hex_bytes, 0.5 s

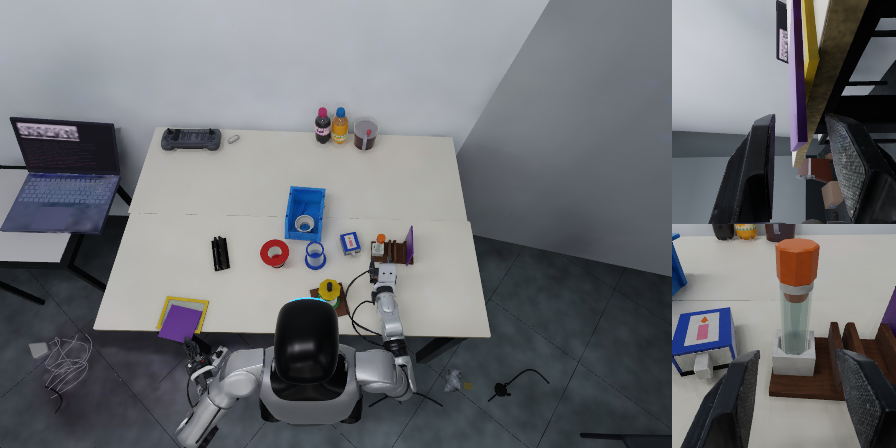R 165 1060 449, -2 22 98, 100 1 2, 45. L -401 1122 211, -52 0 85, 0 100 0, 28. Camera 1129, 2 88 48, 100 -2 0

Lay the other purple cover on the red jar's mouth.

8008008008008008007428127F67FA8048137FBFFF
